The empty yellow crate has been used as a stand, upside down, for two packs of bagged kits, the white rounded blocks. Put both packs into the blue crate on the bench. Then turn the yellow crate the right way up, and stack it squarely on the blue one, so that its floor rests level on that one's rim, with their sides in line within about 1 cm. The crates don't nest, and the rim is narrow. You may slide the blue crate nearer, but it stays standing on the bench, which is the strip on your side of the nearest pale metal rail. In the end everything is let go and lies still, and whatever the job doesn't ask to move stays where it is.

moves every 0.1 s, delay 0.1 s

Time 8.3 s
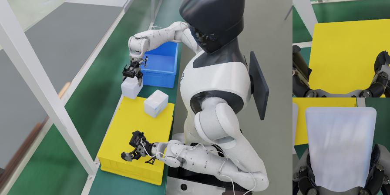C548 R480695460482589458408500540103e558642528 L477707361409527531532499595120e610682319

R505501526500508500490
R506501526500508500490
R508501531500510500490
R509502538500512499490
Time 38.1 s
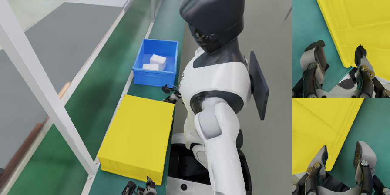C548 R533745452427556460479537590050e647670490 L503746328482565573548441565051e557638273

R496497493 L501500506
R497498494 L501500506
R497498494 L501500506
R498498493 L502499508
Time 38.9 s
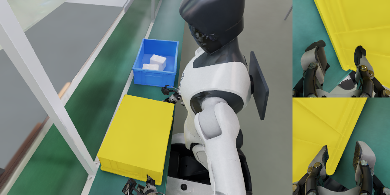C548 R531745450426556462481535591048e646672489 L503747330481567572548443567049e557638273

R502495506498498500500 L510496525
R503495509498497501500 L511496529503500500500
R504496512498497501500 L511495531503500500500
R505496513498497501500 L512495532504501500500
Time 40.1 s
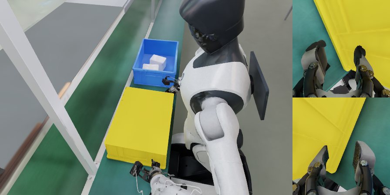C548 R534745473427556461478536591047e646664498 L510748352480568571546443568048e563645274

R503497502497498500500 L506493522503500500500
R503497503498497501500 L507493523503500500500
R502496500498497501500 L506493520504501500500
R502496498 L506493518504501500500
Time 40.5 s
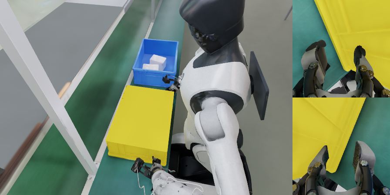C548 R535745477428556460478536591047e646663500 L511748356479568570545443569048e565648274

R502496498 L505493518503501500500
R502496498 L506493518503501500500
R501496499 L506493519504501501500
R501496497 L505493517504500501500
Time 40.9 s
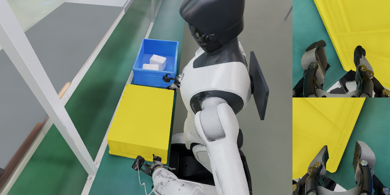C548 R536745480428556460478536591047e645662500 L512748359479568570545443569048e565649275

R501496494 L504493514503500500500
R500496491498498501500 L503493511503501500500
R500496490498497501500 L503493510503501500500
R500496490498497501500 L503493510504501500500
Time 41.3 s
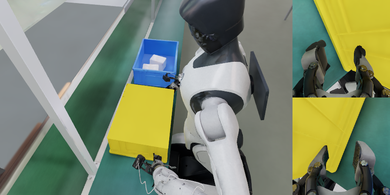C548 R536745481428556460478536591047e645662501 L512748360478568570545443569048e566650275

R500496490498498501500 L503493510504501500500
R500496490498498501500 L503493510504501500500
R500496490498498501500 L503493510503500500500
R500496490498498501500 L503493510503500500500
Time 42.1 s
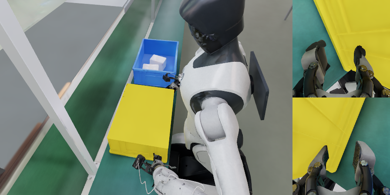C548 R536745481428556460478536591047e645662501 L513748360479568570545443569048e566650275

R500496490498497501500 L503493510504501500500
R500496490498497501500 L503493510503501500500
R500496490498498501500 L503493510503501500500
R500496490498498501500 L503493510503500500500
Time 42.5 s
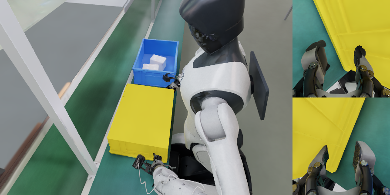C548 R536745481428556460478536591047e645662501 L513748360479568571545443568048e566650275

R500496490498498501500 L503493510503500500500
R496486489498498501500 L499483512503501500500
R492476489498498501500 L496474513503501500500
R485463490497497501500 L489462514504501501500
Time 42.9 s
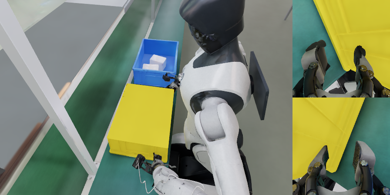C548 R535744481428557461479536591047e645661501 L512746360479568570544443569048e564648274

R481456491497497502500 L487457514504501501500
R476452492499497503500 L483455515503502502500
R475453492499497503500e492489516 L484457515502503503500e509494499
R472453491499497505500e489491519 L481458514503502504500
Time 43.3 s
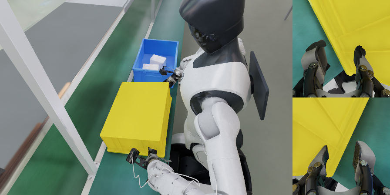C548 R528730483428558461480536591047e645658504 L504732362478567571545443569048e557637273

R471454490499496505500 L476457513504500506500
R470455490499496506500 L472458513504500509500
R468455491499496507500 L472458514504501510500
R467457491500497508500 L472460515503501510500
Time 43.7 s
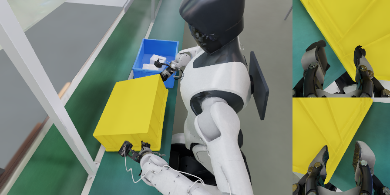C548 R517715486426555462479534592047e640656510 L494718364472564571549446568048e562639273

R465458493500497508500e477498523 L471461515503501511500
R466461497500496508500e473494526 L471464520504501512500
R466464500501495508500 L471467523504501513500
R469471504501496507500 L477473526503501511500
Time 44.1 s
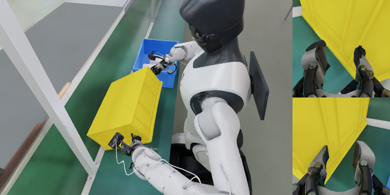C548 R504702489421550464477530593046e632656518 L480705368461557572556453568048e557637273

R472474505500496506500 L480477528502501509500
R480480502499496505500 L488483524502502507500
R479482502500495505500 L488484524502503507500
R476482503500495505500e476486517 L484484526502502507500
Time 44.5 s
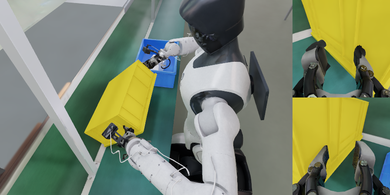C548 R493695497418545465476527593046e624655524 L470698375452550572560459569047e544628276

R479484501500495504500e478485515 L487486524501502506500
R479486501500495504500 L487488524501502506500
R475486504500495504500 L483487526502502507500
R478488502500496503500 L487489525501502506500
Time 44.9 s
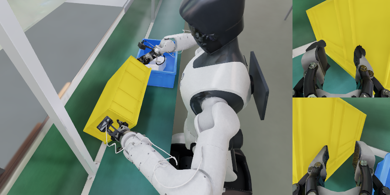C548 R484690504416542465474525593046e615650529 L461693382447545571562464569047e532621282

R478490502500496503500 L486490525501502505500
R475490504499495504500 L482491527502502505500
R478492502500495503500 L486492525502502505500
R477494503500496502500 L486494525501502504500
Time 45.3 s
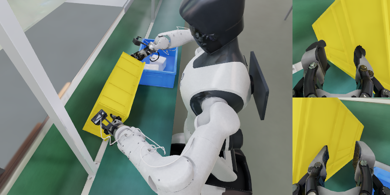C548 R474687510414538465472523593047e605644533 L451690388442540571564468570048e522617289

R474495504500496502500 L482494527501502503500
R478496503500496501500 L486495526501503503500
R476499500500495500500 L484497523501503502500
R470501499500495500500 L479499523
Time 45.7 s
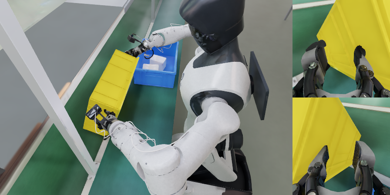C548 R464685517414536465471521593047e594638535 L442689394440537570564471571048e514617297

R475502497500496500500 L483499521
R475505494500496500500e469497498 L483501518501503500500
R471507493499496499500e465500496 L479503517501503500500
R470509492499497499500 L478504515
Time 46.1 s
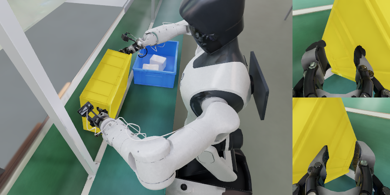C548 R452686521414536464470521593047e581633535 L431690398439537570565472571048e509618303

R474509491499497499500 L481505514
R479509489499496499500 L485505513
R481508489500496499500 L487506513
R489505494499496500500 L494502505
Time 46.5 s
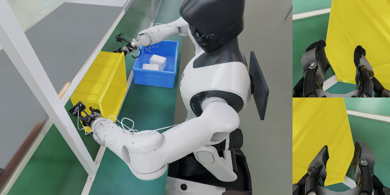C548 R442689523414537465471521593047e570633533 L422692400439537570565472571048e504620309

R496499500499497501500 L498498497e499495503
R513499506501501500512 L511498486499498500512e507489491
R526498511503506499511 L519498476496492501511
R534498515503508499507 L526499472496491501507
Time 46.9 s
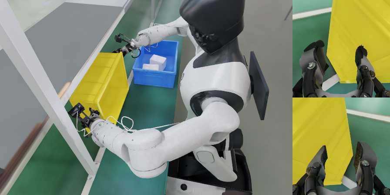C548 R444690525414538466471520594055e570634533 L423692397438538569564473572056e505618309

R523497506501505500500 L519498482498495501500
R523500496500503499500 L522501492497494500500
R529504488501502498500 L529504496496492501500
R535506486501503498500 L538507499496492500500
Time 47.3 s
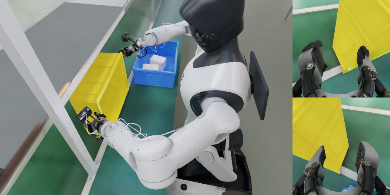C548 R455690528412540474479517596059e584635535 L431693390431540560556478580059e510616302

R523502489 L527505499497494500500
R515510484501503499500 L522511507497494501500
R513520480503506499500 L519518511496491502500
R515525474502506499500 L525524518495492501500
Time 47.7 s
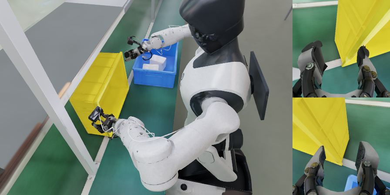C548 R464694524412543481486514598059e594638535 L441696390423542548546483587059e510617302

R511517482501503499500 L517515513497495500500
R504515485501502500500 L510513513499497500500
R499515488502504501500 L503512512499496502500
R500518483502502500500 L505514513498497501500e486506526
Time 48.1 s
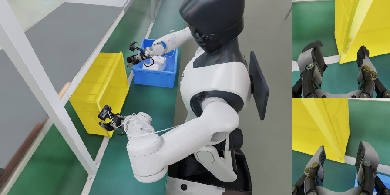C548 R466701519410543489493511599059e595639535 L446703395419543540538488592059e504623309

R500515485501501500500 L504511510498497500500e488499526
R500512489500501499500 L502507508498498501500
R500510491500501499500e494504500 L501506506
R500507492501501500500e495505500 L501506505500499501500e494498518
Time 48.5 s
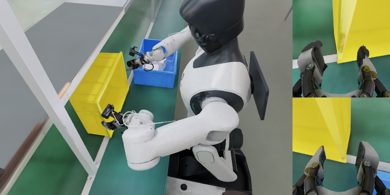C548 R466706515410543493497509599059e590639535 L447707398417543535535490593059e500624318

R500508491501501500500 L501505505499498501500e493494521
R500508491500501500500 L501504505
R499506491500501500500 L501504505499499501500
R500505493 L500503502e496495517
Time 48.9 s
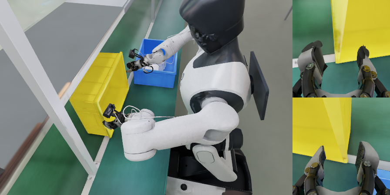C548 R466708514410543496499508600059e588640535 L448709400416543533533491594059e498624324

R500503494 L500501503e497492515
R500501497 L499498501
R501501498
R501500498
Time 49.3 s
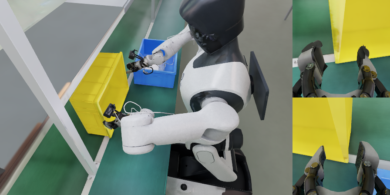C548 R466709513410543496500508600059e587640535 L448710401416543533532492594059e497623328

R500500498
R500500498
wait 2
R496499500502505504500 L493499501499497505500
R493499501505509508500 L485498502498494509500
R487502499505509508500 L480501506498493509500e494512528
R482504501504508507500 L475502507499493509500e495509533
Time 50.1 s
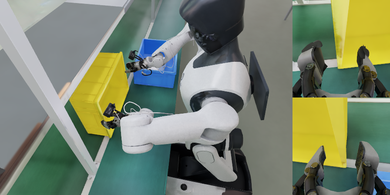C548 R464708513407536506508504600059e583641535 L444709401411536527527496596059e496626331

R474503504504507507500 L471501508499495509500
R470504506504507506500 L469503506499494508500
R480503504503504504460 L481502504500496505460
R493501501501501501460 L495501503500499502460e500499512
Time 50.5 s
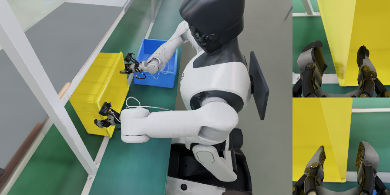C548 R454709515405527517518501598053e570643533 L433709403405526519519499598054e494630341

R500501502500500500460 L500501501500500500460e500495508
R500499502500500500472 L500498502499501500472
R499499501500500500484 L500499501500500500484
R499499500500500500485 L500499501500500500488
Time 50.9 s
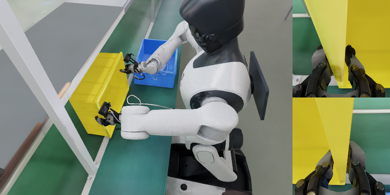C548 R453710515405526517518500598015e569643532 L432710403405526518519500598013e494629343

R499499500500500500485 L500500501500500500488
L500499501500500500488
R500488500499500497490 L500488500499500497490
R501476499499500494490 L501477500499500494490
R502468497498500489490 L501468498498500489490
R500462496497500486490e517485504 L499464497497500485490e513438495
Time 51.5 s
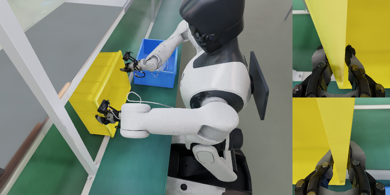C548 R455707515408536517518500598015e572640533 L434707403408535518519500598013e495622341

R501461493497500486490e513487503 L500464494497500484490e518437495
R504465491497500486490 L502466492497501485490
R511476483497500485490 L511479483497500484490
R515483478497500485490 L516486478498500485490
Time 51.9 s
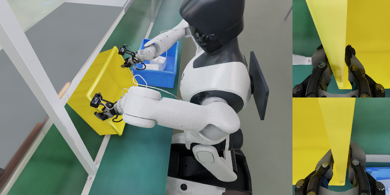C548 R459698512421560515519500598015e575635534 L437697400420559515519500598013e501602338

R518490473497500485490 L519494473498500484490
R519493473497500485490 L521497473497500484490
R510492483499499492490 L512496483498499491490e513483492
R511493483499499492490 L512497483499499491490
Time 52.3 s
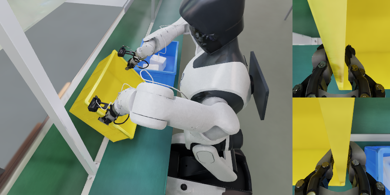C548 R467698502438577511519501598015e572629533 L446697390436576512519500598013e508592330

R518496477498500487490 L519499477498500486490
R513497481498500491490 L514499481498500490490
R510495483499500492490 L512497483498500490490
R518497478498500487490 L518499478497500486490
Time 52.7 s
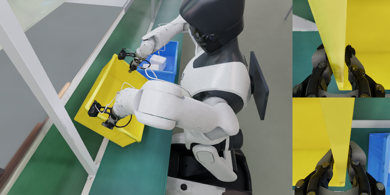C548 R475698494451587509518501598015e568626532 L453697382450586509519500598013e512587327

R511496483498500491490 L513500482498499490490
R510495484498500491490 L512498483499500491490
R517498479497500486490 L519500478498500486490
R512498483499500490490 L514500482498499489490
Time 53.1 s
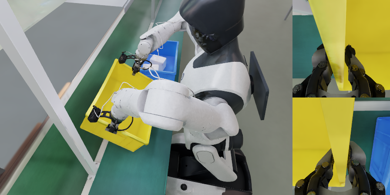C548 R483699486468595505518501598015e564622529 L461698374467594506519500598013e516584324

R509497486499500492490 L510499485498500491490e503500492
R512497484498501490490 L513500483498500490490e503501491
R513498483498501490490 L515501482498500489490
R505497491499501495490 L507500490499500494490
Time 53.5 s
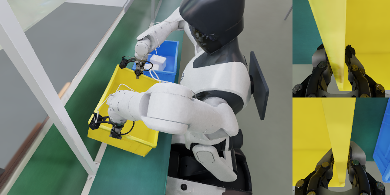C548 R489700479484599502518501598015e558619526 L467698367483598503519500598013e517584321

R503498493500500497490 L506500492500500495490
R504498492499500496490 L508500491499500495490
R505499492499500495490 L508501491499499494490
R503499494499501496490e494489493 L505500493499500496490
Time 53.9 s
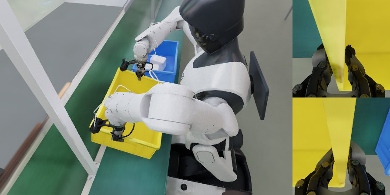C548 R492700475492600501518501598015e555618524 L471699364491600502519500598013e518584321

R503499494500501497490e495488493 L505500493499500496490
R503498496500501497490 L505500495500500496490
R503498496500501497490 L505500495500500497490
R503498496500501497490 L505500495500500497490
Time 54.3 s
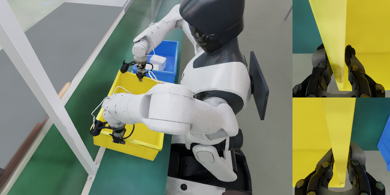C548 R495700473497600500518501598015e553615522 L473699361496600500519500598013e518584321

R502499497 L504500496
Re499491496 L501500498
Re500492496
R499498502
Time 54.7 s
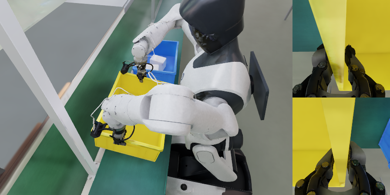C548 R496700471500600499518501598015e552613521 L474699360499600500519500598013e518584320

R498498502
R498498502
R498499501
hold
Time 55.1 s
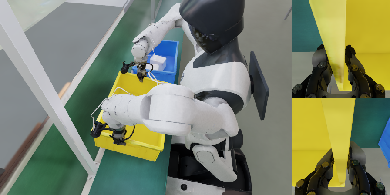C548 R496700471500600499518501598015e551613520 L474699360498600500519500598013e518584320

hold
R507508491499500496490 L508508490499500496490
R514516481498500493490 L516516480498500492490
R519522474498500491490 L521521473498499490490
R511514484499499495490 L513514483498499494490
R504511481499499497490e485496486 L506512480499499496490
